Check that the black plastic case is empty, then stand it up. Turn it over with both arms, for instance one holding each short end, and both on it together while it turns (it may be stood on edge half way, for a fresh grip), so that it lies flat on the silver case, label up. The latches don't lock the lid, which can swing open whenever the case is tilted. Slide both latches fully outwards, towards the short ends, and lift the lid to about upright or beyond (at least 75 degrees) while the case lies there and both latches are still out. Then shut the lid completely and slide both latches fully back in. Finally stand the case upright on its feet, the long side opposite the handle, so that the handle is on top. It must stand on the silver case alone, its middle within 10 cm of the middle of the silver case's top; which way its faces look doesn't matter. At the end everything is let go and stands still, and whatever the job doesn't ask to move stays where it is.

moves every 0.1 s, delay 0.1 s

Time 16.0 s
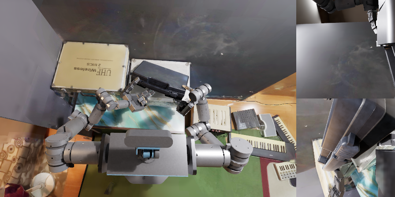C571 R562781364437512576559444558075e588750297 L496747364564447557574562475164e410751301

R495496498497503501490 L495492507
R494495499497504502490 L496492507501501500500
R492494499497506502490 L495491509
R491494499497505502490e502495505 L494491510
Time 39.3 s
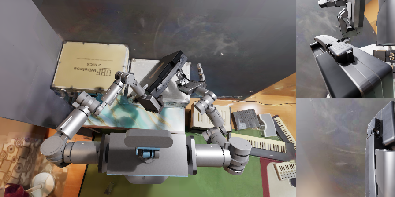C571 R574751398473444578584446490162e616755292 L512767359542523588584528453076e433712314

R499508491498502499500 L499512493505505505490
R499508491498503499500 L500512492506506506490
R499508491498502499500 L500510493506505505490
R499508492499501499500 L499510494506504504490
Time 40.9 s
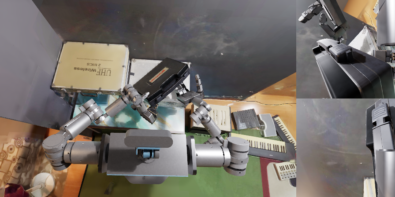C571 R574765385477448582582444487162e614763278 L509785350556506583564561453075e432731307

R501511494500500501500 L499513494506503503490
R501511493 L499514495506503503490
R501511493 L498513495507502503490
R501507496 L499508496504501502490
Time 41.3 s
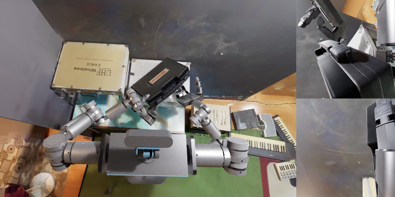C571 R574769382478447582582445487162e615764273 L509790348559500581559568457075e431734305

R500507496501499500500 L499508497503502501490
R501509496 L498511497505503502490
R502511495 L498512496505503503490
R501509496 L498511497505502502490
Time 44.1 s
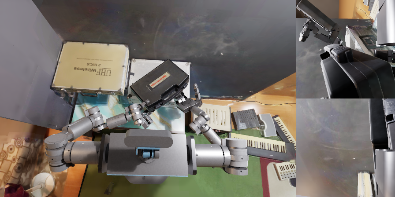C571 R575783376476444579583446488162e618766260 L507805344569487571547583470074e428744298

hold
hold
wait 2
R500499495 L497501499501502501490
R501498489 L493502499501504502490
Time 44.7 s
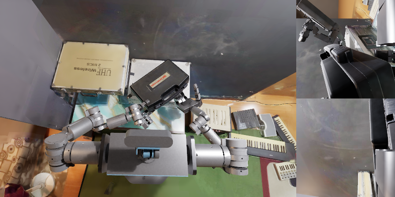C571 R575783375475444579583446488162e619766259 L507805344570487570546583470074e428744298

R502498486 L493503499501504502490
R502498486 L493503499502504502490
R502498486 L492503499502505502490
R502499487 L493502499502504502490
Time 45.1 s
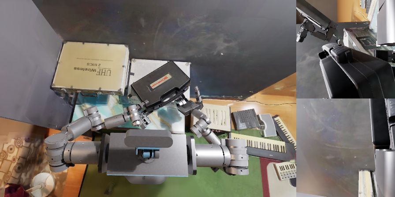C571 R576782369475444579583446488162e620766253 L504806343575487565542585469074e423746299

R501500487 L492502500501504502490
R500502486 L492502501501504501490
R500503486 L492502502501504500490e486507500
R500502486 L491502502501505501490e486506500
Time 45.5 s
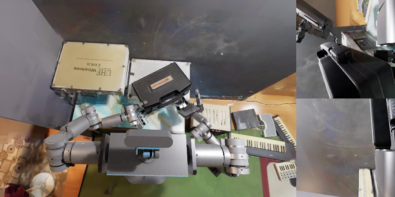C571 R576782364475444579583446488162e620766248 L501807343579487560538587468074e419747300

R500503486500500501500 L491503502501504501490
R500503487 L492502502501503500490
R500503487 L491502502501504501490
R499504487 L491502503501504501490
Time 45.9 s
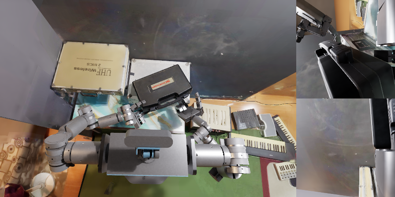C571 R576783358476443579584447488162e621765242 L498808344583487555536587467074e414748301

R499505486 L492503504501504501490
R499504486500499500500 L492503504501504501490
R499504486 L491503504501504501490
R499504488 L492502504501503500490
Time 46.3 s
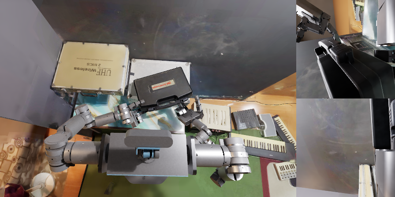C571 R575784353475443578584447488162e621763236 L495809345586487549532588466074e408748303

R498505488 L492502505502503500490
R498505488 L492504505502504501490
R498505487501500500500 L492504506501504501490
R497506486 L491503506501504501490
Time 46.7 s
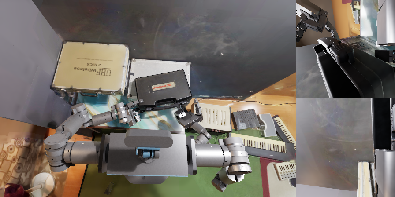C571 R574785348474442577584447488162e621761231 L492810347589487543530589466074e404748304

R497507486 L491503506502504501490
R498504491 L494503505502503501490
R497506492500499501500 L495504505502503501490
R497507490 L494505506502504501490
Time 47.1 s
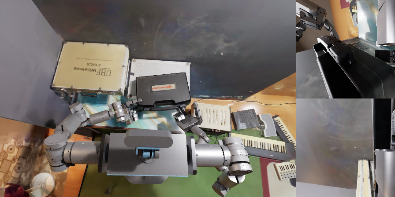C571 R573787343475441577585448488162e619759225 L489812349592487537526591467074e399747305

R497509488 L493505507503504501490
R496509488 L493506507503504501490
R496509489 L493506507503504501490
R497508490501499500500 L494505506502503501490
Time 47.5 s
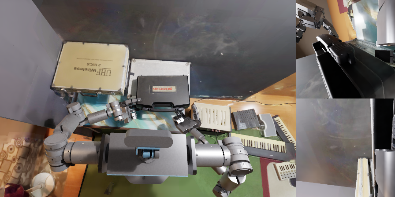C571 R571790338474441577585448489162e618757221 L487814351594487531523592469074e397747305

R499511495 L497506503503501500490
R501514498 L499508500504500500490
R501514499500500501500 L500508499503500501490
R501514500501499501500 L500508498503499501490
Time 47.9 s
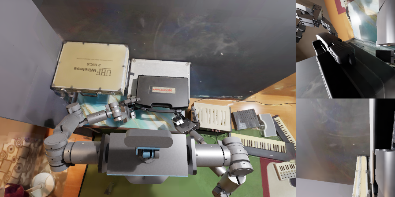C571 R570795336473440575585448489162e618756219 L485817353595486528521594473073e396748304

R502514500 L500507499504499501490
R502511499 L501498498502500500519
R501507498 L500489498500500500519
R500504498 L499492500500501500506
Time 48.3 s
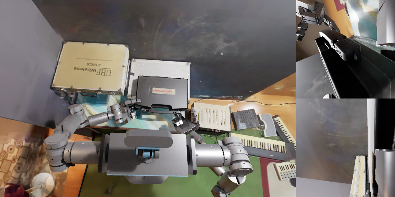C571 R571800336473439575585449489162e617757219 L485817353594485529522595477089e397749303

R500505496 L500495499500500500517
R500507493 L500494497500500500517
R500507489 L500495496500500500515
R501506487 L500497496500500500509
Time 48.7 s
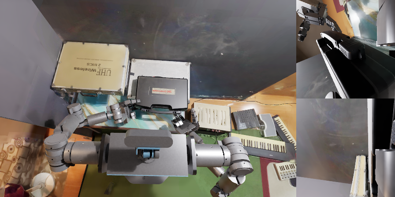C571 R571801334473438574586450489162e616756217 L485815351595486529521595477112e396748304

R500505489 L500498496
R499506494497500498487 L501499492499497499493
R498508498495501495487 L502500488497494499493
R497508499496501494495e493503502 L504500485497494499500
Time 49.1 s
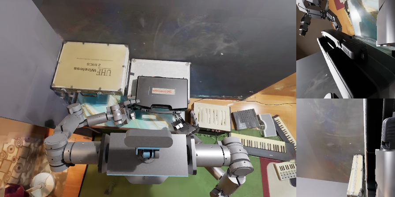C571 R571805330472443577583446490150e614754215 L485814349593486533523594476114e396749303

R496508499496500495500 L503499486497494498500e506509490
R497508499495500495486 L502501486497495498493e505509489
R497508499495501495486 L501503486497494498493
R497508499496501495500 L501503486497494499500
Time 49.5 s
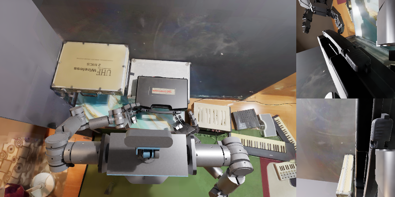C571 R570808330469450581579439493138e612756216 L485814343590485541527593475109e399752300

R497508499496500495500 L502503487497494499500
R497508499495501494486 L501502487496493498493
R496508498495501493486 L500503485495493497492
R495508498495501494495 L500504486496493497500
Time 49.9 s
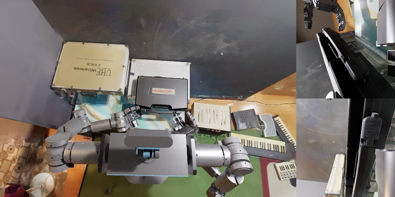C571 R569811330466458584573432497125e608757218 L485816337585486551532591472102e402755296

R497506499496501496500 L500503490497495499500
R497507498495501494486 L500504493495493498493
R496511496493501490486 L500505494493489496493
R495507497495501494500 L500504495495493498500
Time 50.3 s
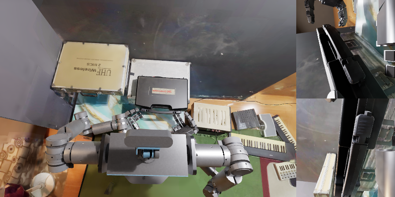C571 R568815328463471588565424502109e602759221 L485817333576487563540587470095e405757293

R495506497495501494486 L504505498496492498493
R496510495492501490486 L507506500494488496493
R497507496495501494500 L505504499496493497500
R498503498497501497486e501504508 L506501497498496498493
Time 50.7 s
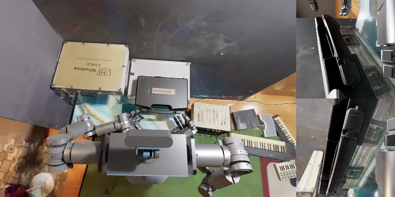C571 R566818327461482590557418508096e597760224 L486819333568489572546583470089e409758290

R498503497497500496486e503505510 L509501495498495499492
R498502498498500496495 L510501495498495499500
R499503498498501497500 L509501496499495498500
R499503498497501497500 L508501496499496499500
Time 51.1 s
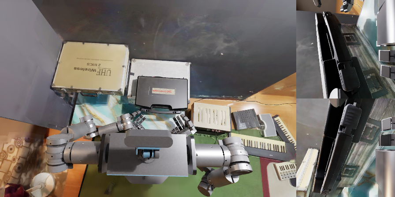C571 R565819326461488591553416511082e596761227 L490820331561489578551581472083e414758288

R499503498497500497500e502504509 L507501496499497499500
R499502499498500498500e505505510 L506500497499497499500
R498501500499500498500 L505500497499497499500
R493494506 L509494504
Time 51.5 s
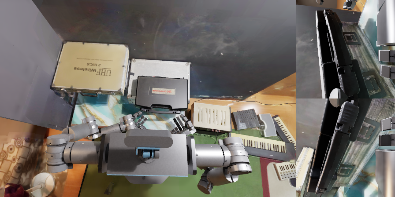C571 R565820325461492592550414514082e595762230 L492820330558490581553581473083e418757286

R487488512 L514488512
R491491509e497504513 L510491509
R498498503e505503506 L502497502
hold
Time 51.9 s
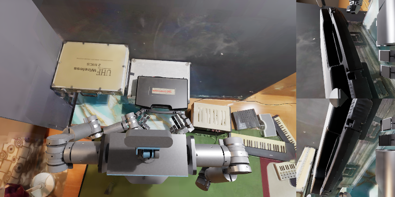C571 R561816329461492592550414513083e593763234 L496817332557489582554580473083e422755287

hold
hold
hold
R500500503500500500483 L502500504500501501483
R499500506501500499483 L503500508500501501483
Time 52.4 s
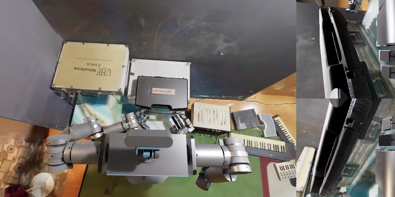C571 R561817329461492592550414514077e593763235 L496817332557490582553580473077e422755287

R499500506501500499495 L502499508500501500495
R499500506500500500481e505504512 L501499508500500500480
R499499507500500500480e507505514 L501500508500500500480
R499499508500500500493 L501500507500500500494
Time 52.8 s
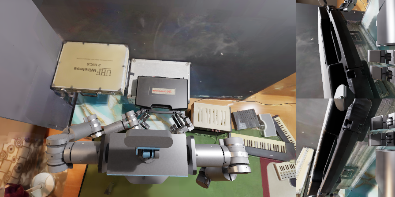C571 R561817331462493592549414513050e594764238 L496818335558491581552581472049e423754288

R499499506 L501499505
R499499503500500500477 L501499503500500500476
R500500502500500500477 L500500502500500500476
R502500502500499500490e509503507 L499500501501500500491
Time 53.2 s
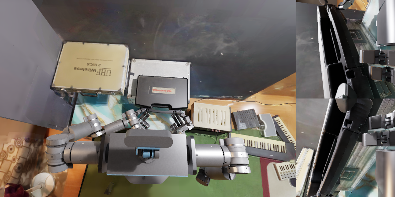C571 R561817333462493592549414513033e595765241 L497817337558491581552580472031e423753289

R504500502e512503507 L498500501
R505500502 L498500500500499500500
R504499502 L497500500
R504500502 L498500500
